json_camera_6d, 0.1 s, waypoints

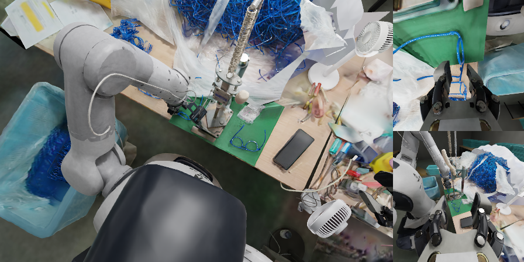R 390 116 469, -64 -73 23, 77 -63 13, 59. L -78 -94 918, 0 22 97, -62 76 -17, 35. Camera 921, 0 -20 -98
{"right": {"position": [0.390, 0.116, 0.469], "rotation": [-0.053, -0.258, -0.965, 0.765, -0.631, 0.126], "gripper": 0.059}, "left": {"position": [-0.078, -0.094, 0.918], "rotation": [0.781, 0.608, -0.141, -0.624, 0.762, -0.173], "gripper": 0.035}}

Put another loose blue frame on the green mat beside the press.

{"right": {"position": [0.389, 0.117, 0.468], "rotation": [-0.053, -0.258, -0.965, 0.766, -0.630, 0.126], "gripper": 0.060}, "left": {"position": [-0.078, -0.098, 0.902], "rotation": [0.776, 0.613, -0.147, -0.630, 0.759, -0.166], "gripper": 0.035}}
